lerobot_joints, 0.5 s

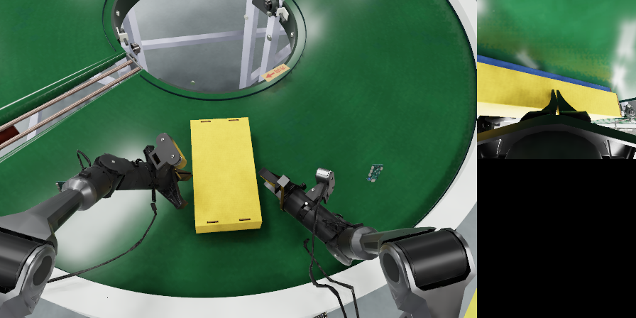R joints 11 107 -28 -31 -64 86, 366 -112 87, 74 64 -21, 0 32 95, 57. L joints -18 110 -62 -70 32 100, 391 73 51, 34 -62 -71, 86 50 -2, 0. Camera -2 2 850, 48 -6 -88, -2 -100 5
{"right_j1.pos": 11.2, "right_j2.pos": 107.2, "right_j3.pos": -28.1, "right_j4.pos": -31.0, "right_j5.pos": -64.3, "right_j6.pos": 85.7, "right_grip.pos": 68, "left_j1.pos": -17.5, "left_j2.pos": 109.8, "left_j3.pos": -61.7, "left_j4.pos": -69.7, "left_j5.pos": 32.3, "left_j6.pos": 99.5, "left_grip.pos": 0}

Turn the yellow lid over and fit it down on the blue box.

{"right_j1.pos": 10.6, "right_j2.pos": 106.9, "right_j3.pos": -27.8, "right_j4.pos": -31.4, "right_j5.pos": -67.3, "right_j6.pos": 85.8, "right_grip.pos": 68, "left_j1.pos": -17.4, "left_j2.pos": 109.7, "left_j3.pos": -61.8, "left_j4.pos": -69.3, "left_j5.pos": 33.9, "left_j6.pos": 99.4, "left_grip.pos": 0}
